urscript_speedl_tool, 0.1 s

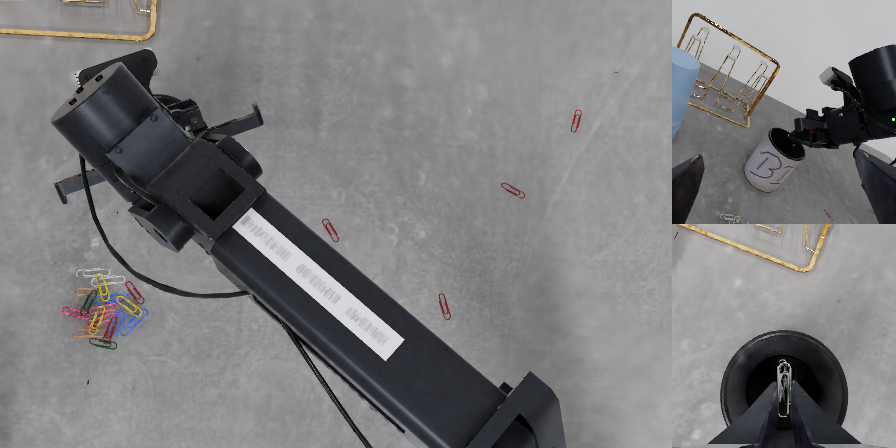R -112 749 286, -21 82 54, 93 -1 37, 7. L -257 647 66, 25 10 96, 81 -56 -15, 88. Camera 868, 6 96 27, 100 -6 0

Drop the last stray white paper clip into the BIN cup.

speedl(in_tool([0.015, 0.014, -0.035, 0.02, -0.02, -0.01]), a=5) # right
rq_move(170) # right
speedl(in_tool([0.000, 0.000, 0.000, 0.00, 0.00, 0.00]), a=5) # left
rq_move(0) # left
